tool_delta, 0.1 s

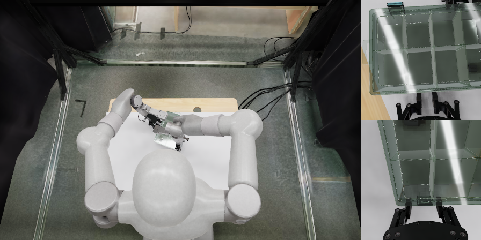R -14 1339 321, 9 100 -3, 35 0 94, 43. L -144 1349 454, 45 88 -18, -37 0 -93, 18. Camera 1374, -1 94 33, 100 1 0

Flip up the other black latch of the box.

R485502502500533500501 L499500500501500499501
